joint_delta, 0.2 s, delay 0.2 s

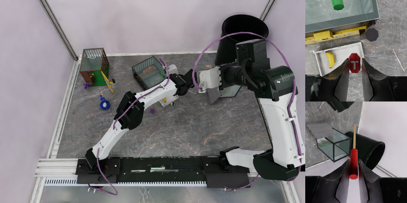R joints 18 72 106 -79 -6 -86, 267 -236 401, 65 33 -69, 68 16 72, 14. L joints -53 143 129 -56 -43 -69, 406 -74 82, 70 21 -69, 37 -92 9, 19. Camera -176 1 949, 50 4 -86, 0 -100 -4

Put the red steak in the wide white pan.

R500500500500500500486 L503504477522500505481
